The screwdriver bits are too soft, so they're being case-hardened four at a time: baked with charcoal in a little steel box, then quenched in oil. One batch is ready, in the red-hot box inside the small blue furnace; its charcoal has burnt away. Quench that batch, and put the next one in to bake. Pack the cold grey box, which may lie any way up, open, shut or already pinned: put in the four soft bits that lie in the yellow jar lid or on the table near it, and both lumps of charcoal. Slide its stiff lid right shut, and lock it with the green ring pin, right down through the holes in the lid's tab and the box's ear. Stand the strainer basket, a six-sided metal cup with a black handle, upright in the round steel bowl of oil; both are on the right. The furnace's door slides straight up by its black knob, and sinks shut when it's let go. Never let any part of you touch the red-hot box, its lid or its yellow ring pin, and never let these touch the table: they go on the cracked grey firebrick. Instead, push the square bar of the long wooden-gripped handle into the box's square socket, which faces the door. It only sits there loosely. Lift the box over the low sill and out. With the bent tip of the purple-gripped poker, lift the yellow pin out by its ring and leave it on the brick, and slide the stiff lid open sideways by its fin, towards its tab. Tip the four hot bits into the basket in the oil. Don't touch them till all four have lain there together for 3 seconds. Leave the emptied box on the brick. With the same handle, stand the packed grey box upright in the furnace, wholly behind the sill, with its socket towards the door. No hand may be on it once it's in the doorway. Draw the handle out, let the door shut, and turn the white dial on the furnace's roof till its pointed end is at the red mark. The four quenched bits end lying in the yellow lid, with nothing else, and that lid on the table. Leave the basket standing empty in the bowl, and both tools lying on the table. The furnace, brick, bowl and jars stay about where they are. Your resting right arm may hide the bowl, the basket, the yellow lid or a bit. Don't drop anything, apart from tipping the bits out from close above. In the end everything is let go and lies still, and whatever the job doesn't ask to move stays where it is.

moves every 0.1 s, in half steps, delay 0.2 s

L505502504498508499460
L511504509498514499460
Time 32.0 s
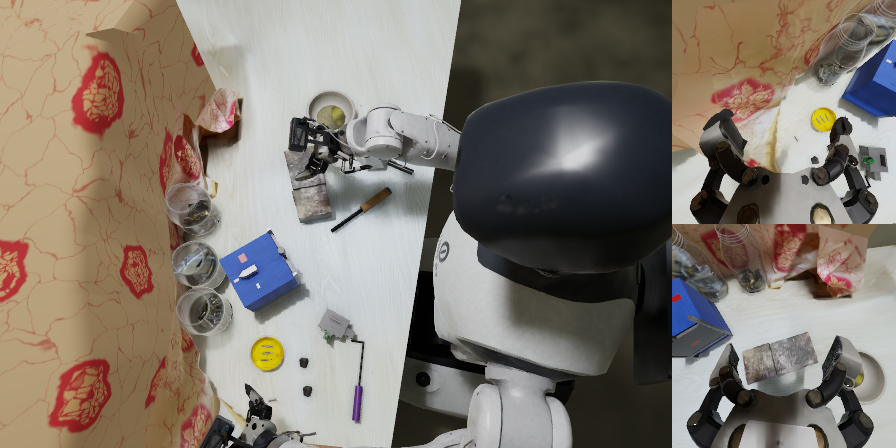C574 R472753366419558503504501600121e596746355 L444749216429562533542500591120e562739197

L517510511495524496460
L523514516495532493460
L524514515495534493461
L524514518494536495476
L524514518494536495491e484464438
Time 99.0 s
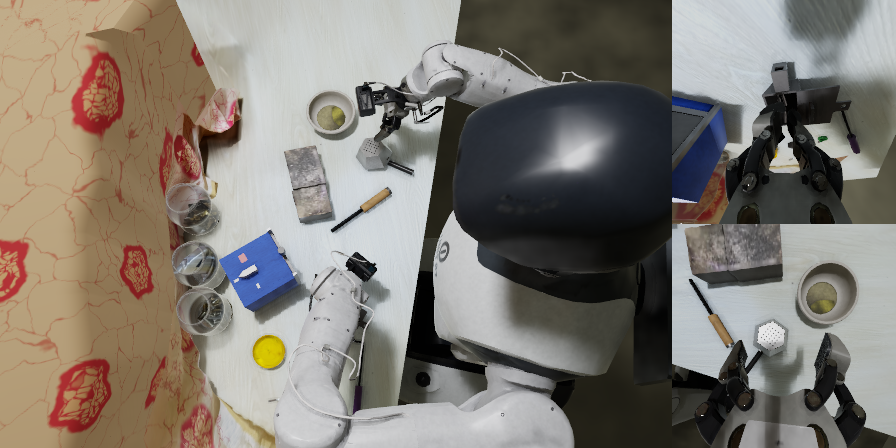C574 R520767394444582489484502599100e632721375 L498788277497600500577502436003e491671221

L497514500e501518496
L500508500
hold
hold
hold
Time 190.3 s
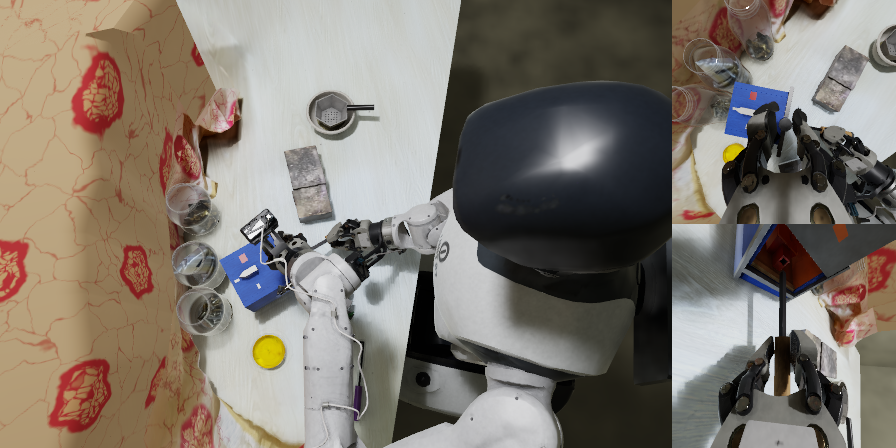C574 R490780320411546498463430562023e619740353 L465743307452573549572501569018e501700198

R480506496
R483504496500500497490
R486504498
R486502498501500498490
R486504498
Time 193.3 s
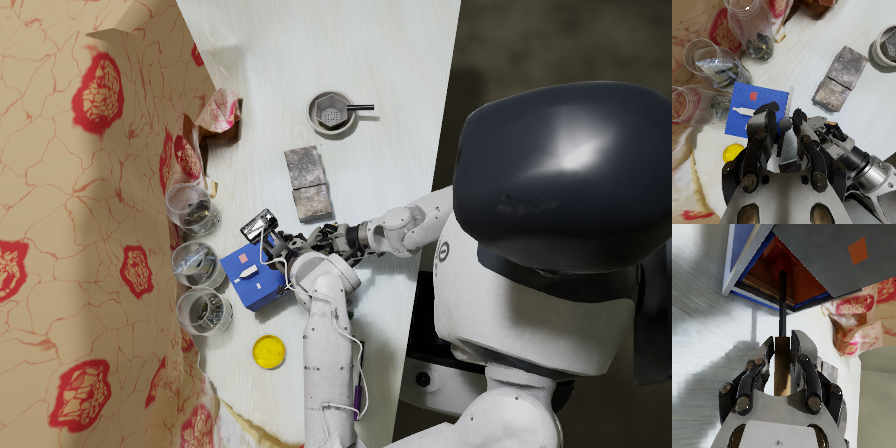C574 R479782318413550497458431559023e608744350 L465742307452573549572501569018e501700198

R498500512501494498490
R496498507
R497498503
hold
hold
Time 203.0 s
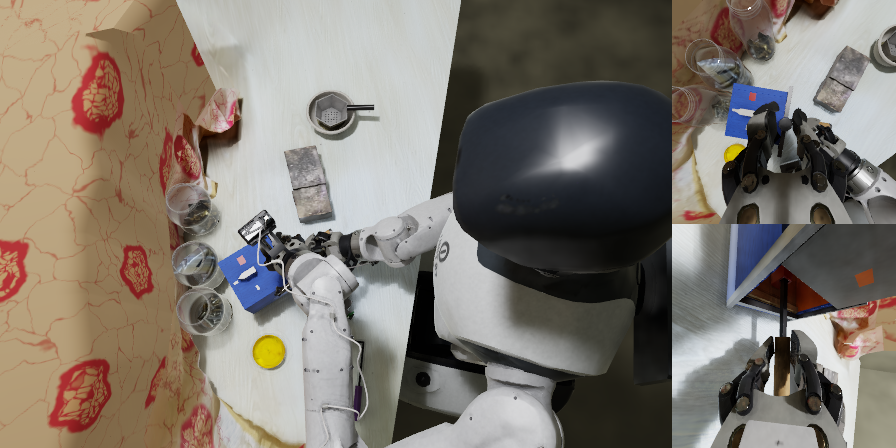C574 R474782312414552500458431559023e603746345 L464743306452573549572501569018e502702198

hold
R500496497496498505490
R501492498496498507490
R503492500495500509490
R503492500495500509490
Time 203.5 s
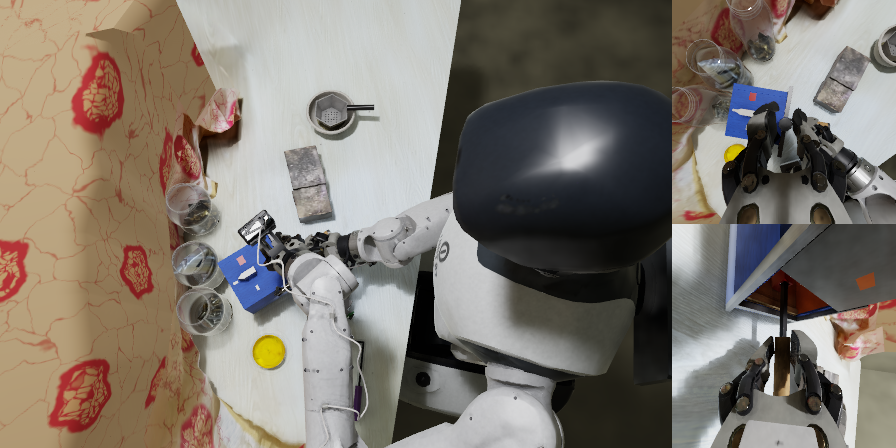C574 R474782312413550499459431560023e602747344 L464743306452573549572501569018e502702198

R502496501
hold
hold
hold
hold
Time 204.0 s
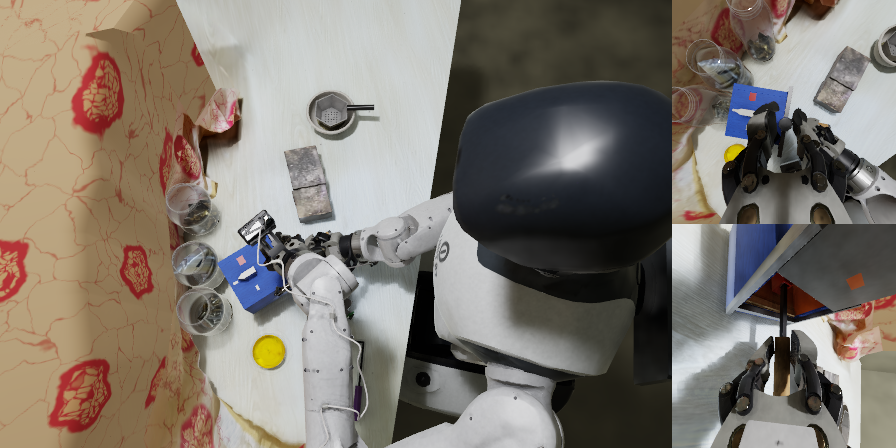C574 R474781312412547498462431561023e603746345 L464743306452573549572501569018e502702198

hold
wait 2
R504500501498500499490
R506500502495502496490
R512500505493502496490
R515500507491504495490
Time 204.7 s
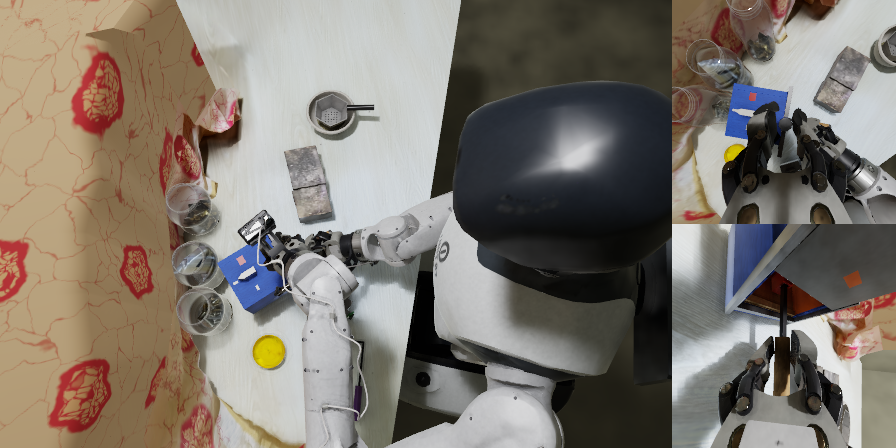C574 R474781312412547498462431562023e604746346 L464743306452573549572501569018e502702198

R527502517494502495490
R536500525
R545502530
R550502531
R553504534 Le506512499
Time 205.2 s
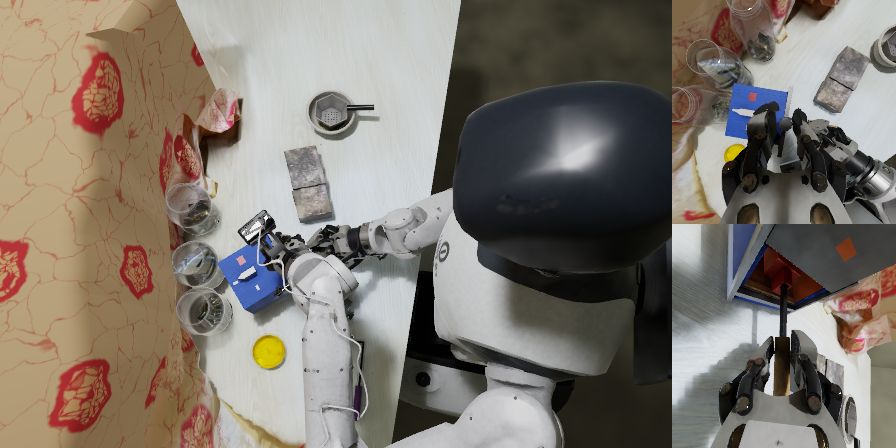C574 R482780317413549497461436566023e612743349 L464743306452573549572501569018e502702198

R553502534 Le507514501
R553502534
R551502535
R554502535
R556498536
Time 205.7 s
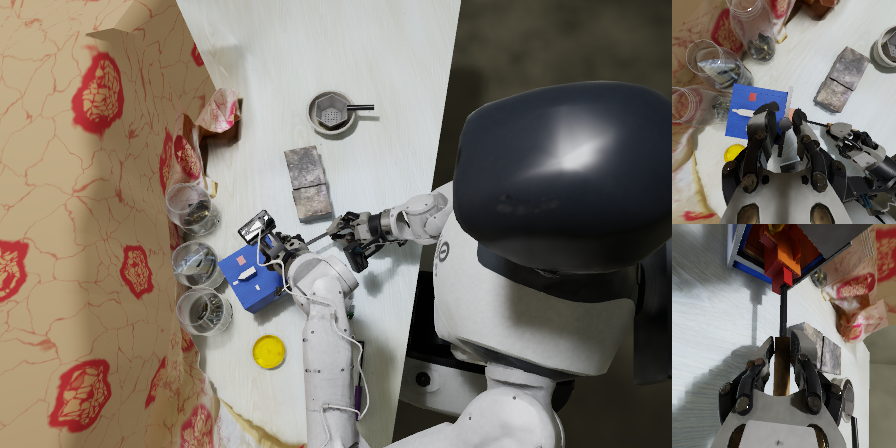C574 R493780325413549496461436566023e622737357 L464742306452573549572501569018e502703198

R551492542
R543486549501502498490
R527480559501506498490
R514478561500506500490
R506482568502508501490 L500520500
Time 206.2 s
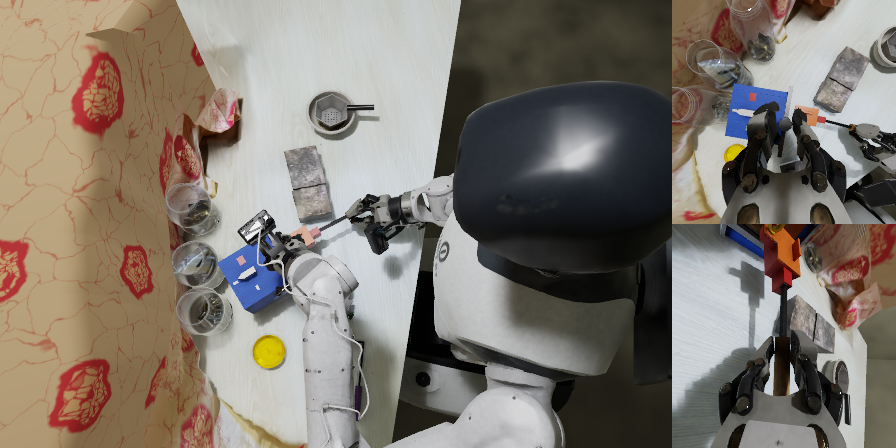C574 R505778336413550498461436566023e632727366 L464742306452573549572501569018e503704198

R506490570501510498490 L500540500e518530500
R505496572501514498490 L501558498e523538501
R502500572502514501490 L501566498
R502504569500514500490e503488515 L501564498
R502506572501514498490e501490514 L503560497
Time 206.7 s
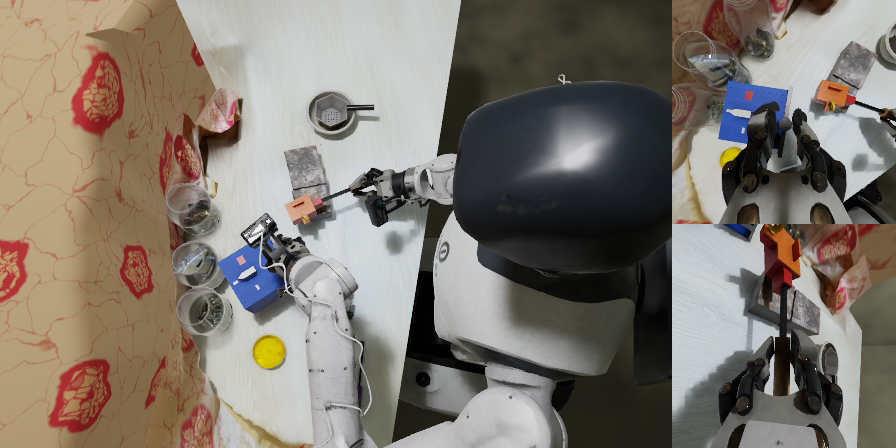C574 R506774355413549507469436570023e635720371 L463752307452572549572501569018e506709198

R501504543503508500490 L503536497
R502504538500508500490 L503526497
R502504541500510500490 L503524497
R501504545503510500490 L503524497
R501504524 L503516497
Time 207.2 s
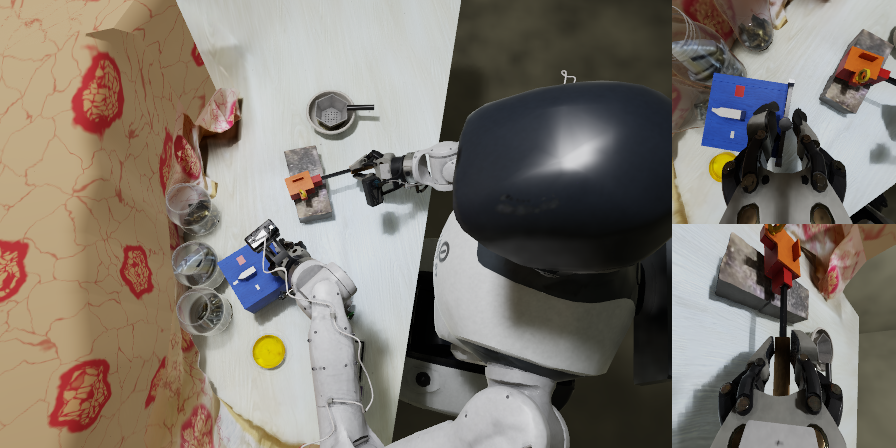C574 R507775367414549514475436572023e636718372 L463759307452572549572501569018e508712198

R501502521500504500490 L503510497
R501502524498504499490 L503508497
R501504524500506500490 L503508497
R500502518 L503506497
R500502516 L501506498
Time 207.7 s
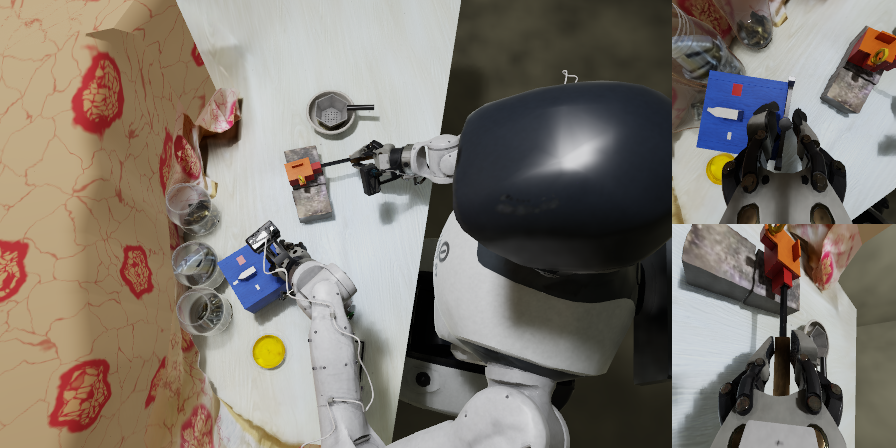C574 R507775374415549519479436574023e636718372 L463761307452572549572501569018e508713199

R500500516501502498490 L501504498
R501504514500504497490 L501504498
R498502514
R498500512
R499500507
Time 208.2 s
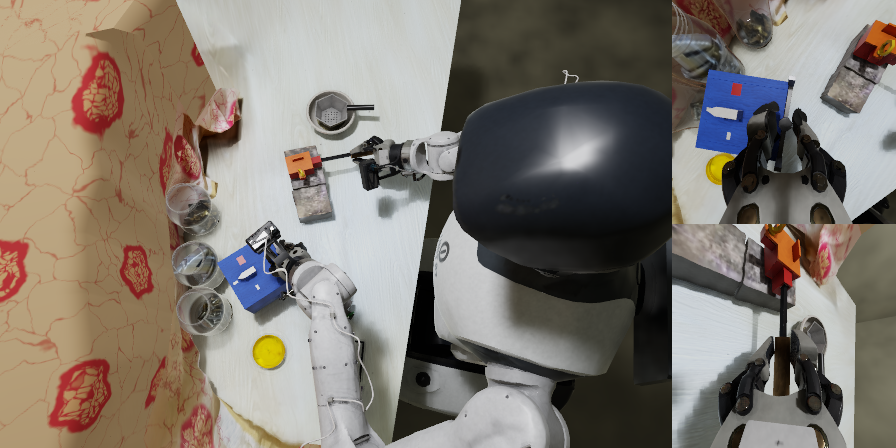C574 R507776378416550521480436574023e636718373 L464762307452573549572501569018e508713199

hold
hold
hold
R499506502502500501490
R498510499502496504490
R498512499502494504490
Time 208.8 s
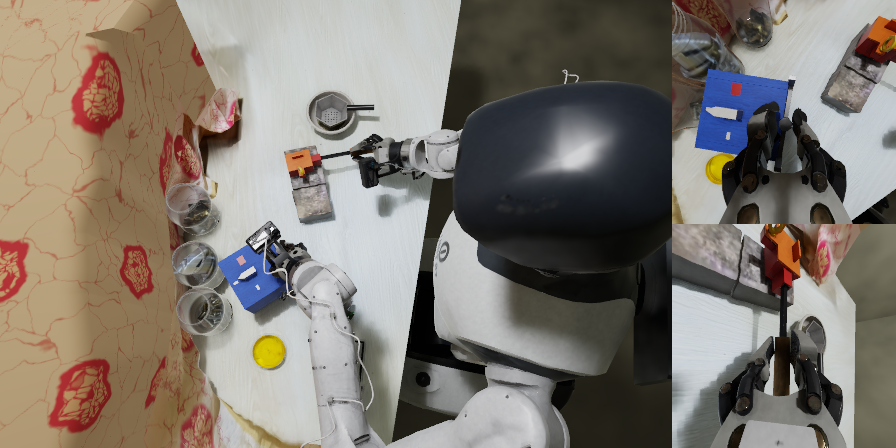C574 R507776379416549521481436574023e636718373 L464762307452573549572501569018e508713199

R500514500503494503490
R500514500503494503490
R502508501504496501490
R502502504508498499490
R503500503508498496490
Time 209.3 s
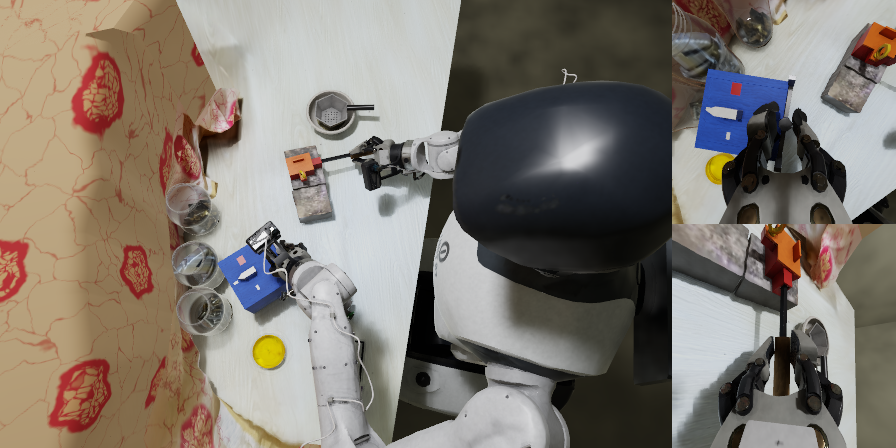C574 R507779379413546518479433572023e636718373 L464762306452573549572501569018e508713199

R503502503505498497490
hold
hold
hold
hold
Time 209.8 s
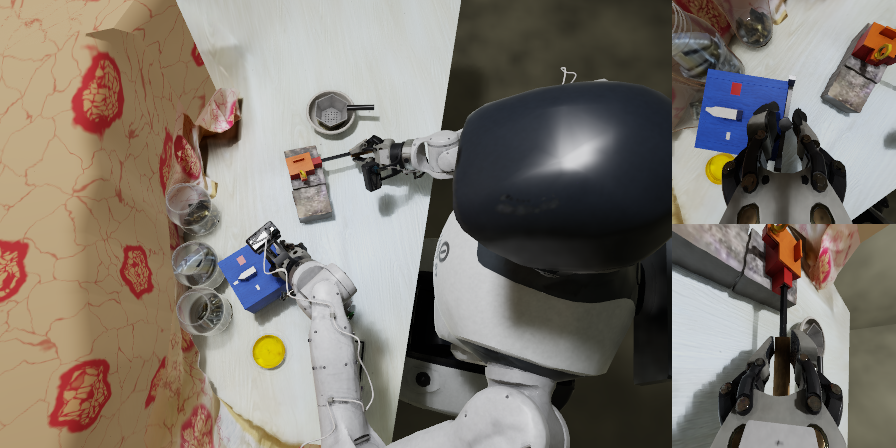C574 R507778379414547519478431569023e635718374 L464762306452573549572501569018e508713199

L500498500500500500528
L500498500500500500528
L499496502502500501522
L497494503503500503505
L497496503
L499496502
L499496502
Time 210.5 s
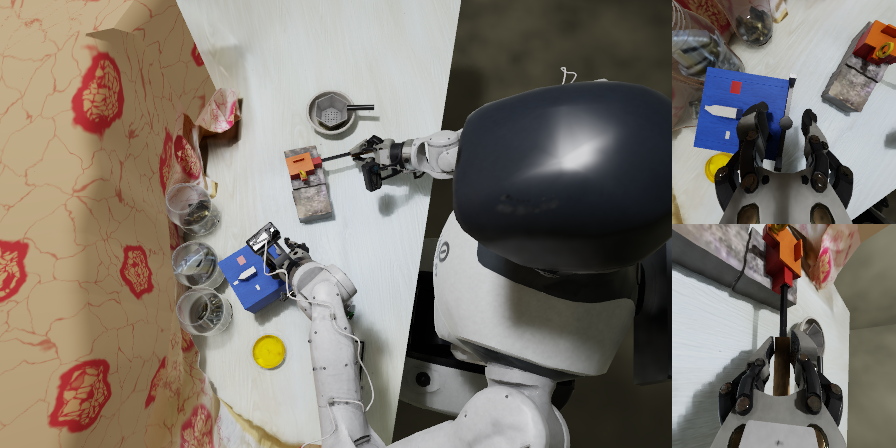C574 R507779379414547519477431568023e635718374 L464763306452573549572501569044e509713198

L512480489
L523464475
L534454456500508500494
L539450441502514501494
L537462434500516503500
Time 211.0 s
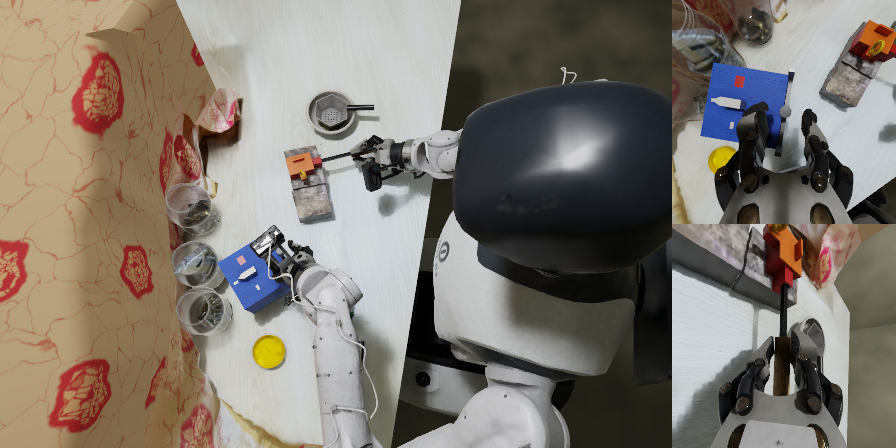C574 R507779379414547519477431568023e636718374 L468757301453573550574500568042e510710191

L535476436502518501500
L534482437500518500500
L519490459500510500500
L520496460502510501500e536484457
L531500447502516501500e550470443
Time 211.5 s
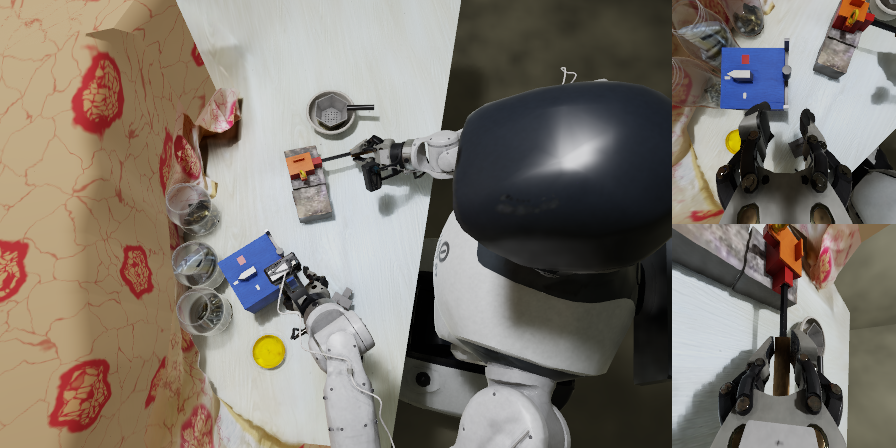C574 R507779379414547519477431568023e636717374 L476750286460572557582501557039e518701173

L534504434500518500500
L520502457500510500500
L520508457500510500500
L532512449501518498500
L532520433498516499500
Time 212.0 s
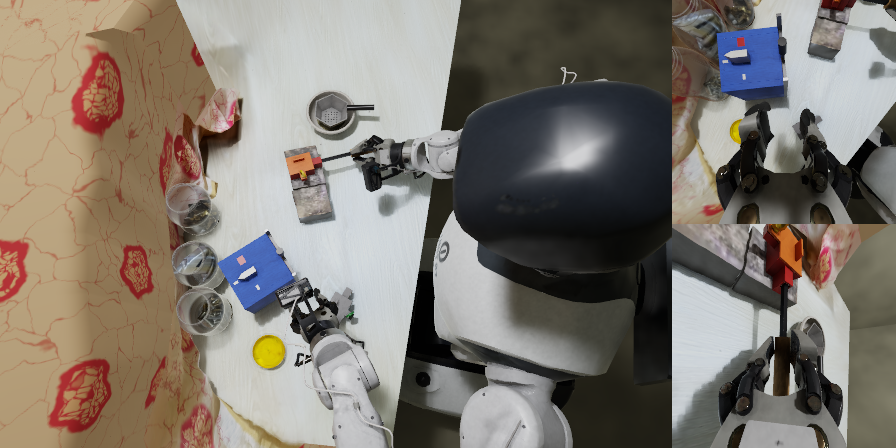C574 R507779379414547519477431568023e636717374 L483750275468571563590501544039e528693162

L520514457500510500500
L523520460498510499500
L531524447501516498500
L532532433498516499500
L517524454498508499500
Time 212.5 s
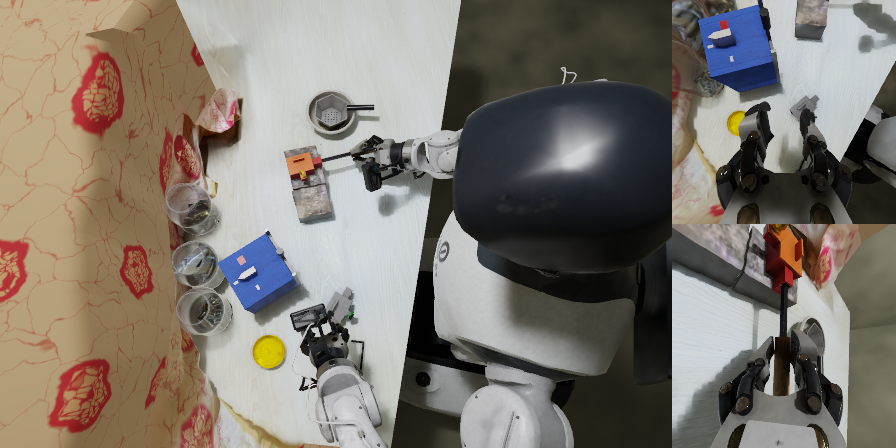C574 R507779379414547519477431568023e636717374 L490754263477570568595501531039e537682155

L520522457500510497500
L529524446500516500500
L529532433498514499500
L520522457500508497500
L520522457498508499500
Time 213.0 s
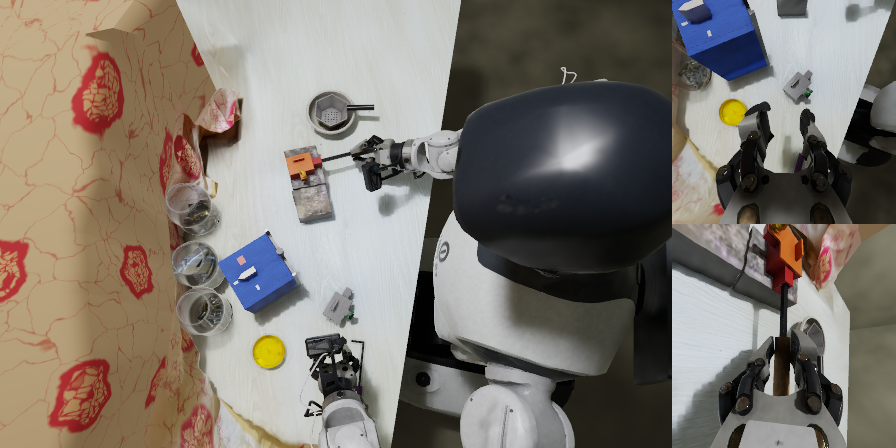C574 R507779379414547519477431568023e636717374 L496759250486569571598501518039e543674152

L529524449500516500500
L534532434498516499500
L519524456498508499500
L519528459500508497500
L527534452501514498500
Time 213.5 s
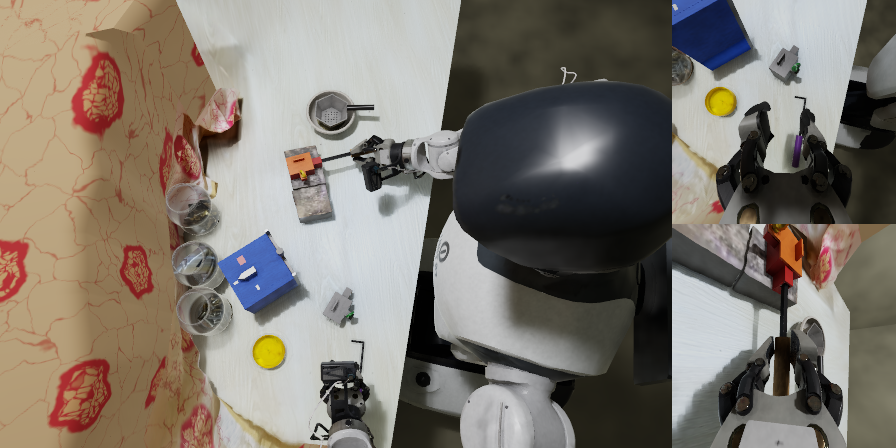C574 R507779379414547519477431568022e636717374 L502765239494570571600501507039e546669151

L530544439498514499500
L519528461500508497500
L517530467500506497500
L518536468500510500500
L518538466498508499500
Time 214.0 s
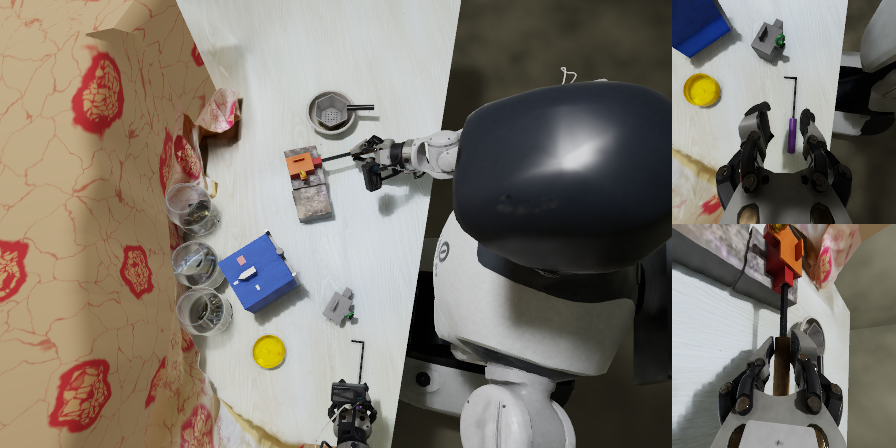C574 R507779379414547519477431568022e636717374 L507772229502569573600502495039e546669151

L515530473500506497500
L512524479
L509522489501502498500
L504520498
L503518503
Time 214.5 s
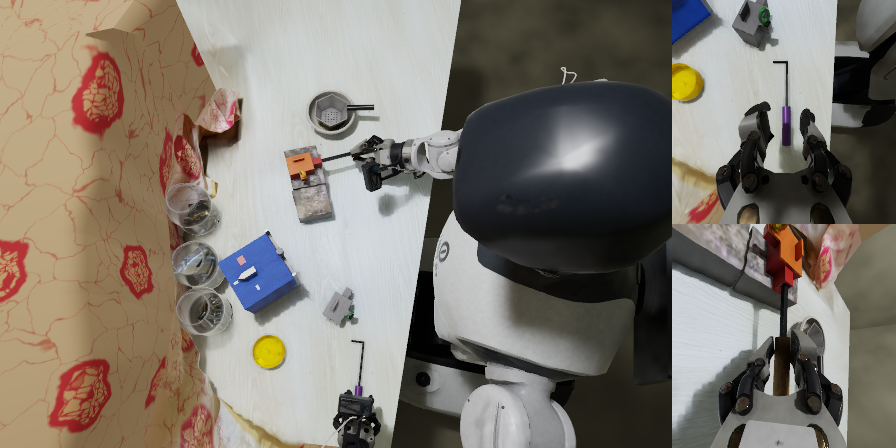C574 R507779379414547519477431568022e636717374 L510779224507569572599501490039e545673151

L504516501
L504516501
L503516500
L503516500
L503510500
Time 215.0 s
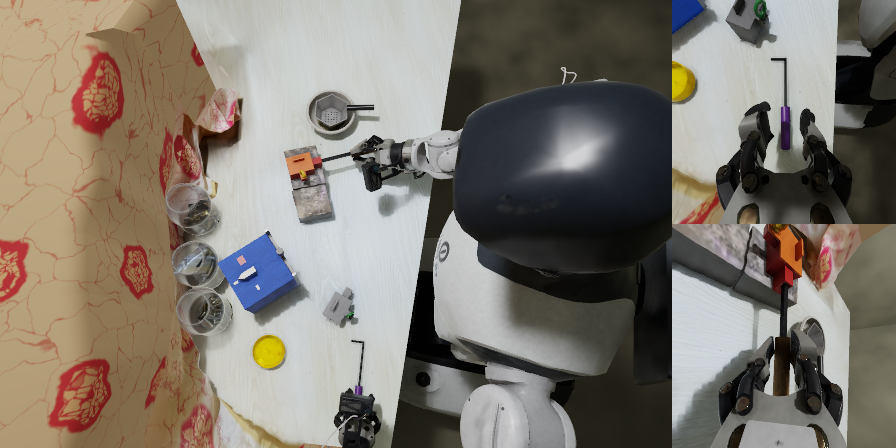C574 R507779379414547519477431568022e636717374 L510783224507568573599501490039e544675152

L503504500
L501504498
hold
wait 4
L500514503
L501528508
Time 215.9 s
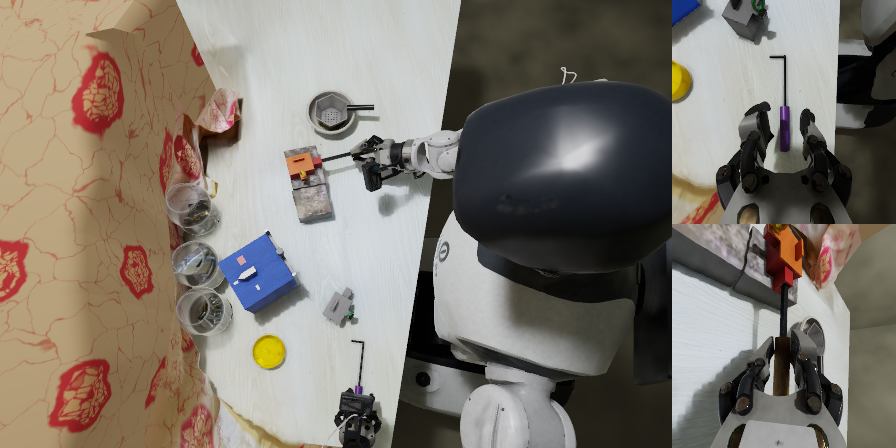C574 R507779379414547519477431568022e636717374 L511784224507569572599501490039e543678152

L502522507
L502518504
L499520504
L501520506
L500516503
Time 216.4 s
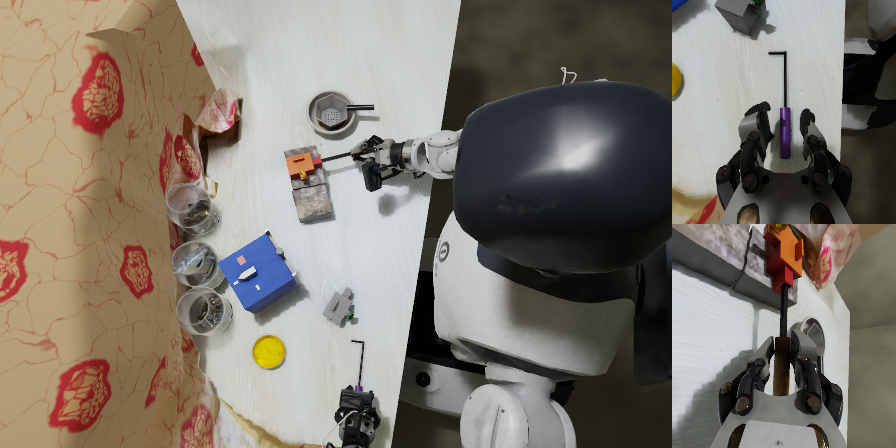C574 R507779379414547519477431568022e636717374 L511790226507569573599501490039e542681153

L500514503
L500514503
L500514503
L502514501
L502508501
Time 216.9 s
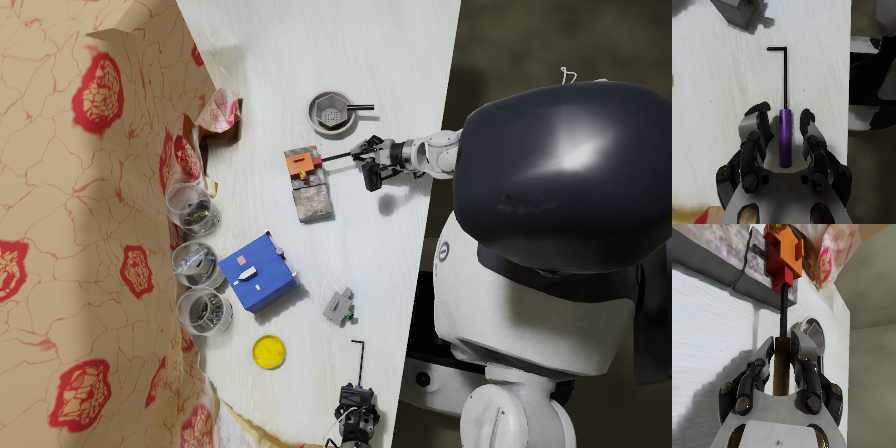C574 R507779379414547519477431568022e636717374 L511794227507569572599501490039e541685154

L500502500500502500461
L500500500500502500461
L499500502500500500476
L496498502500500500482
L496498502500500500482
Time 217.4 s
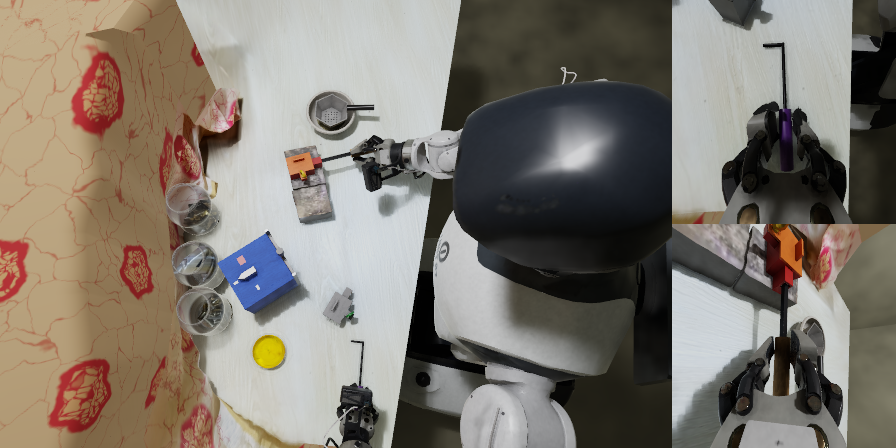C574 R507779379414547519477431568022e636717374 L511795227507569572599501489018e541686154

L497498500500500500482
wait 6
L500476500
L500452500
L496424520
L496410536500498503490
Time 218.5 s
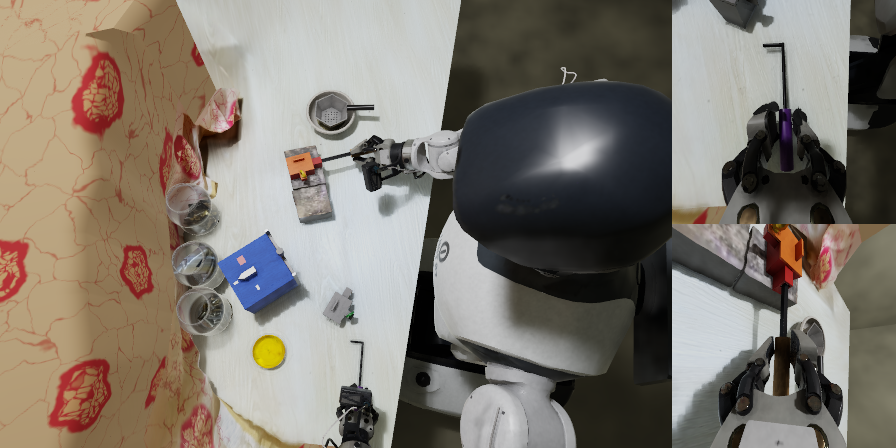C574 R507779379414547519477431568022e636717374 L511790227507569572599500489018e542682153

L494404557502496504490
L495408566502494501490
L492418582502494501490
L490430588500494503490
L491452586502496504490
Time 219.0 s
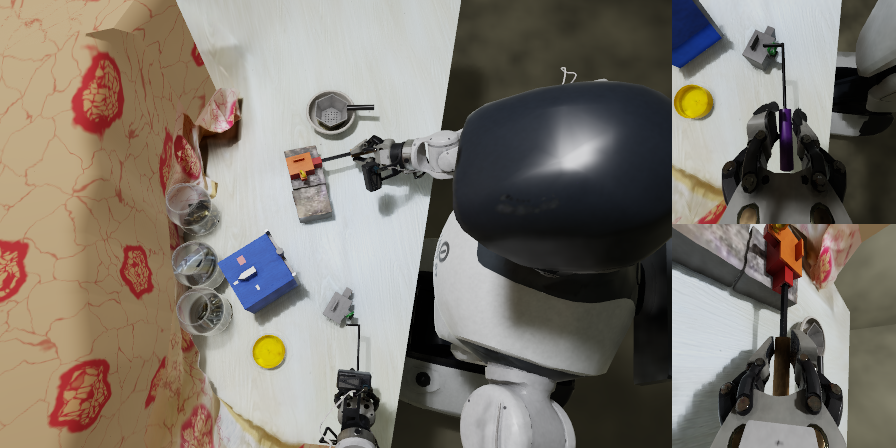C574 R507779379414547519477431568022e636717374 L509771238503570571600501495018e545672152

L493474580503496503490
L493484577503494503490
L497488547
L497492547502498501490
L491500560500494500490
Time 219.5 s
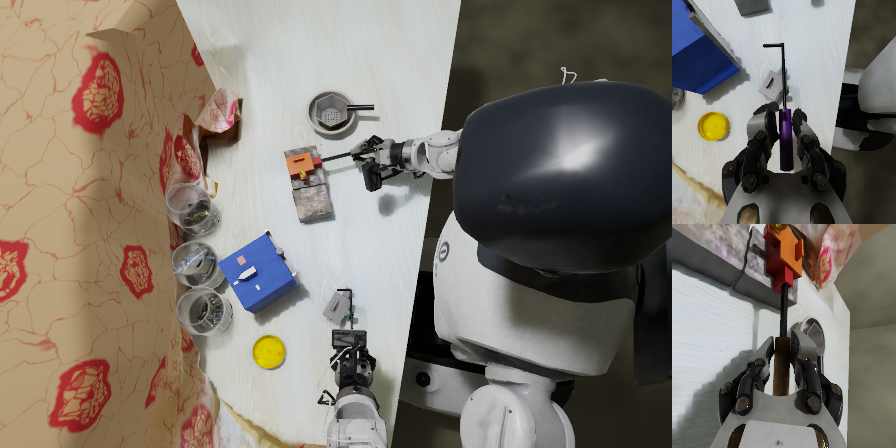C574 R507779379414547519477431568022e636717374 L506762257498570572600503501018e541678153

L494494579502494501490
L497494547
L497492550504498501490e487548518
L490500562502494501490e481566529
L494500576503494500490
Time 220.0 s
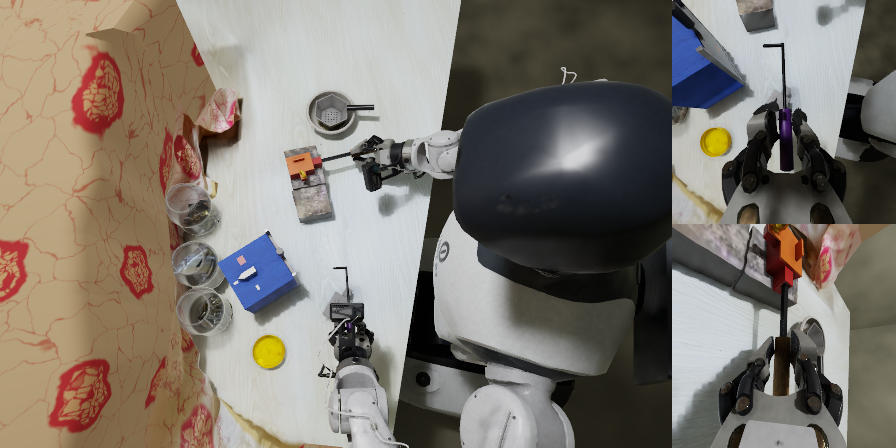C574 R507779379414547519477431568022e636717374 L504762271493570571600504506018e535690158

L498498546
L496496546500496500490
L489502561499492502490
L493496577502494501490
L498500546
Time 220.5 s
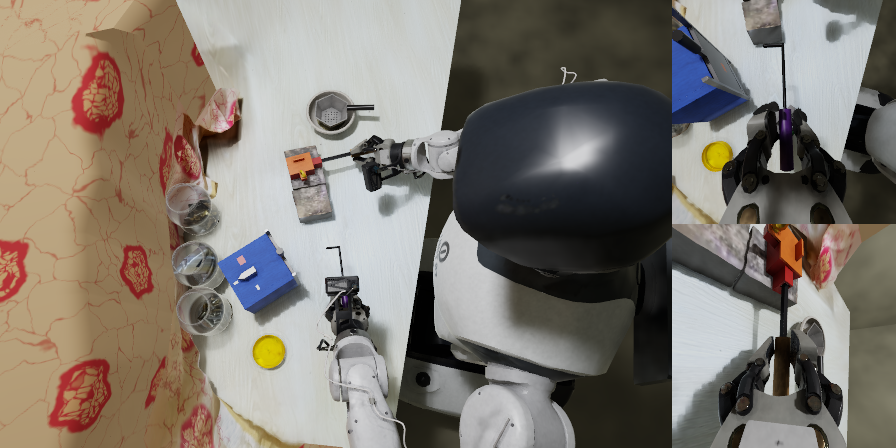C574 R507779379414547519477431568022e636717374 L502762286489570570599505511018e529702166

L496498546502496501490
L490502559500494500490
L494498576502494501490
L496500546e491536542
L498500546500498500490e495534543
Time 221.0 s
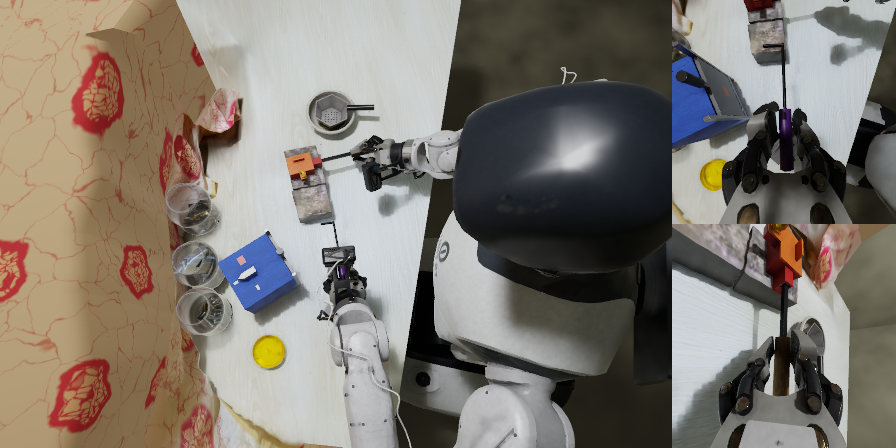C574 R507779379414547519477431568022e636717374 L500761299485570570599505516018e524713177

L493502559498494499490
L493498575503492500490
L496500546
L497502544500496500490
L490502559499494502490
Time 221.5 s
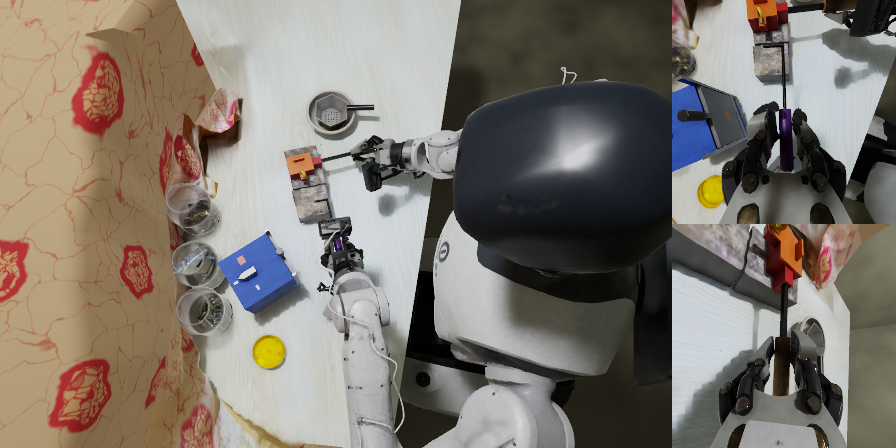C574 R507779379414547519477431568022e636717374 L499761313481570569598506521018e520722192

L493498575499494502490
L497500544
L498502540500498500490
L494508542500496500490
L496504546500496500490e504516548
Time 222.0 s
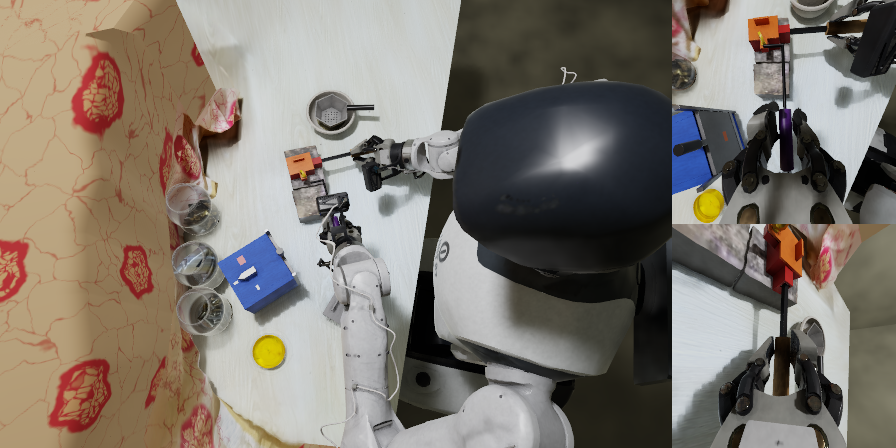C574 R507779379414547519477431568022e636717374 L497761325478570568597507525018e518725205

L496504536e506512539
L499504526500498500490
L498512512
L502518504
L503520503
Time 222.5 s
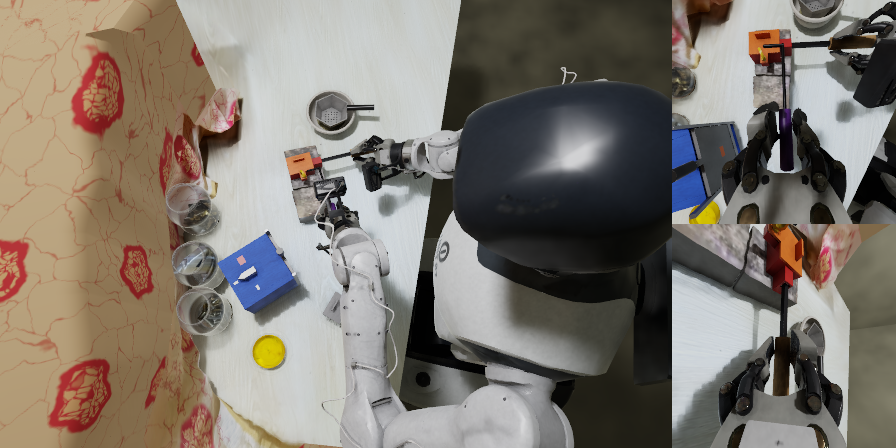C574 R507779379414547519477431568022e636717374 L495763334475570567596507527018e518728214

L505518504
L503516503
L503516503
L503516503
L506510502
